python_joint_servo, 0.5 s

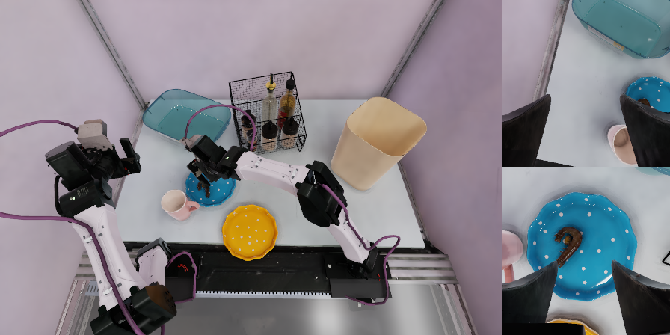R joints 60 130 112 -31 7 7, 298 183 103, 44 50 -75, 76 -65 0, 67. L joints 33 49 56 -37 21 11, 255 408 274, 89 14 -43, 16 -99 0, 85. Camera -124 8 849, 51 3 -86, 1 -100 -3
right.servo_j([1.044, 2.268, 1.946, -0.545, 0.128, 0.130])
right.gripper.move(0.067)
left.servo_j([0.584, 0.855, 0.980, -0.637, 0.371, 0.196])
left.gripper.move(0.085)

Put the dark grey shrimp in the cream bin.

right.servo_j([1.069, 2.426, 2.175, -0.686, 0.090, 0.097])
right.gripper.move(0.068)
left.gripper.move(0.086)
